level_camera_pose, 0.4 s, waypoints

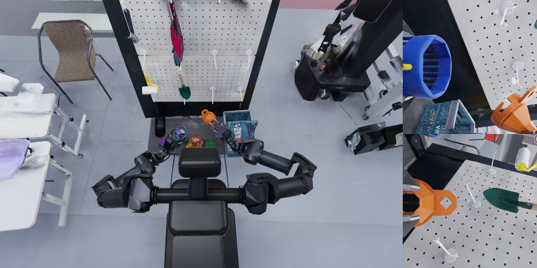R 66 1105 646, -56 16 81, 75 -32 58, 29. L -140 1233 641, 52 16 84, 79 26 -55, 62. Camera 1480, 0 89 46, 100 0 0
R517776412444516581575468558029 L465808410552516584579526445062

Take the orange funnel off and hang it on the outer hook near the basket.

R531779413461495592590476537000 L465808410552516584579526445022
